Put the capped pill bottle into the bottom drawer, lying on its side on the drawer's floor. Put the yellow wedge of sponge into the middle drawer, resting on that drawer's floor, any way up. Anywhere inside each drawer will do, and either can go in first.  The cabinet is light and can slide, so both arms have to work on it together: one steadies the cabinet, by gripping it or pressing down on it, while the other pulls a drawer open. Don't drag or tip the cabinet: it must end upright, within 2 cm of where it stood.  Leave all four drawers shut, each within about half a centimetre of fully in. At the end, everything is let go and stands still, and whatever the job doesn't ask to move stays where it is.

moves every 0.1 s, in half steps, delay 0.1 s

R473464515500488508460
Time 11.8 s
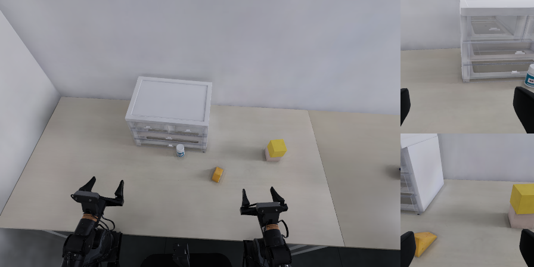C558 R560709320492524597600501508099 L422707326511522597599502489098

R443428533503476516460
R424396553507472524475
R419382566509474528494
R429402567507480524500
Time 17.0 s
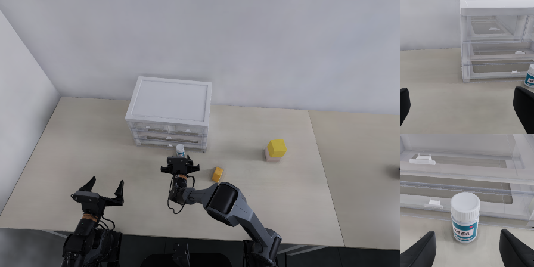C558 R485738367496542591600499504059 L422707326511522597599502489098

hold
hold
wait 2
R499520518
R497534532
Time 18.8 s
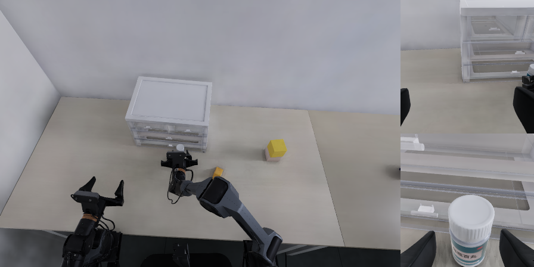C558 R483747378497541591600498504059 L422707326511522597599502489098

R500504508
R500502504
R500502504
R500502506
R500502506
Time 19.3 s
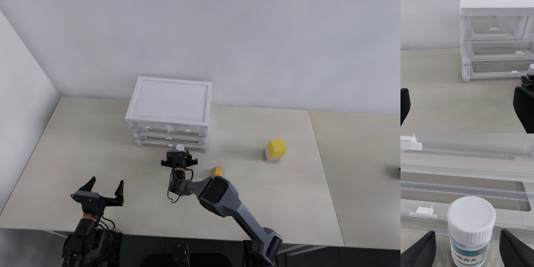C558 R483748379497541591600498504059 L422707326511522597599502489098

R500500504
hold
hold
hold
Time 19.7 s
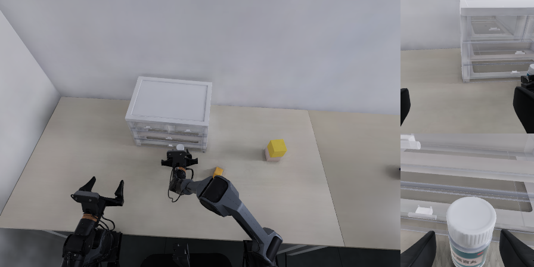C558 R483748379496542591600498505059 L422707326511522597599502489098

R500498500500500500468
R500500500500500500468
R500498500500500502482
R500498500500500502492
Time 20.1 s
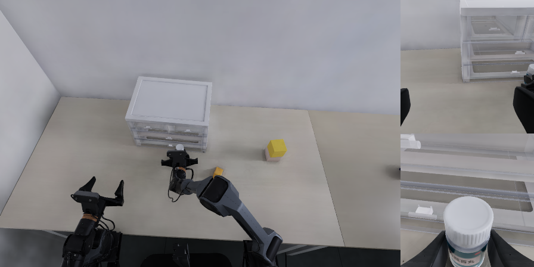C558 R483748379496542591600498505036 L422707326511522597599502489098

R502500500500500500492
R502500500500500500492
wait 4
R503458488500496500490
R507418476502492500490
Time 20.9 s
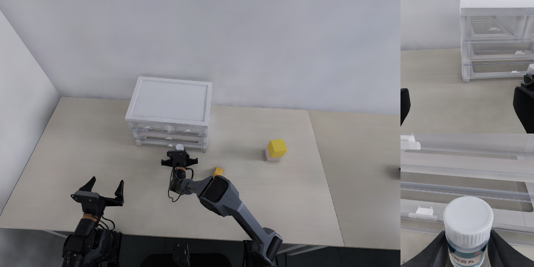C558 R483747379496542591600499505036 L422707326511522597599502489098

R524390465508480502490
R540384456514468501490
R558418463512468501490
R571448477508474500490
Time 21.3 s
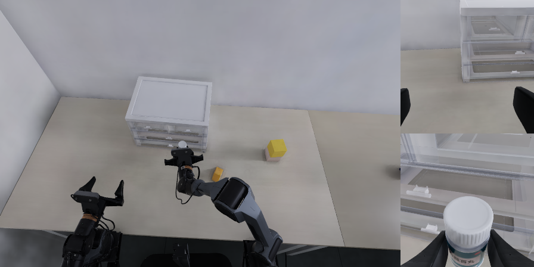C558 R488730374484538591599499517036 L422707326511522597599502489098

R571468487504482500490
R572496493498488496490
R570518497494492494490
R574534499492494492490
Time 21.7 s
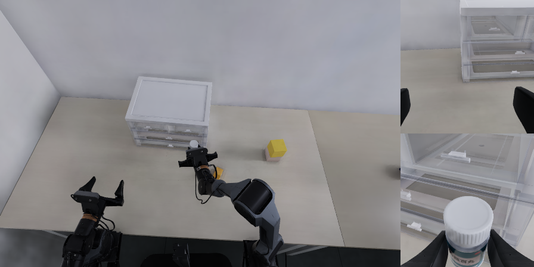C558 R501725372476537590596498527036 L422707326511522597599502489098

R550526500494496496490
R546530504494498496490
R550536508492500496490
R565546511490502494490
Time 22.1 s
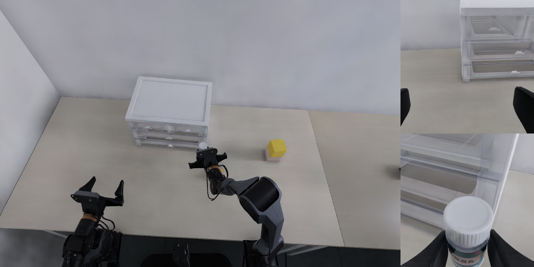C558 R511730373475541588596496529036 L422707326511522597599502489098

R546540506490502496490
R543538520492502498490
R548536536494502500490
R556538550494504502490
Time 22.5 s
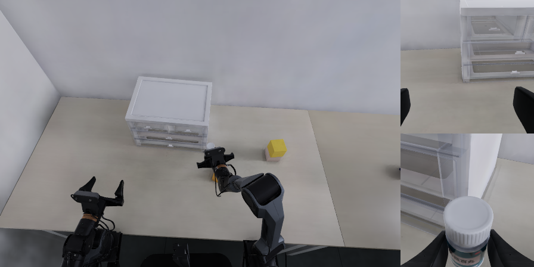C558 R520736375477546586596496528036 L422707326511522597599502489098

R536524538
R530508549502502504490
R529500557506502506490
R533496565506504506490
